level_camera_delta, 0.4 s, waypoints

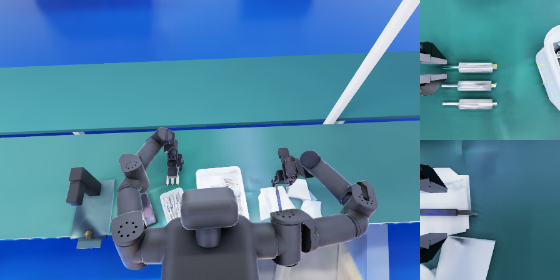R 340 1196 462, -1 100 0, 100 1 4, 58. L -212 1268 585, -1 100 -8, -100 -1 -4, 15. Camera 1290, -2 85 52, 100 2 0

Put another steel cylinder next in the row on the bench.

R500501500500500500501 L524411486502463496501
